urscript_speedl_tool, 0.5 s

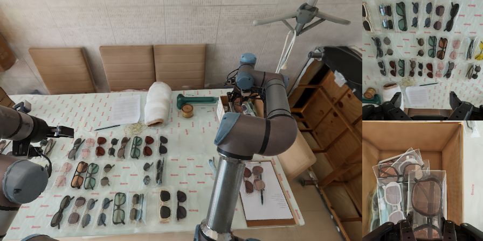R 324 812 849, 0 100 -1, -100 0 -7, 47. L -439 549 419, 0 87 49, -100 3 -4, 88. Camera 989, -1 75 67, 100 1 0

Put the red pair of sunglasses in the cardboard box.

speedl(in_tool([0.001, 0.001, 0.051, 0.00, 0.00, 0.00]), a=5) # right
rq_move(232) # right
speedl(in_tool([0.000, 0.000, 0.000, 0.00, 0.00, 0.00]), a=5) # left
rq_move(0) # left
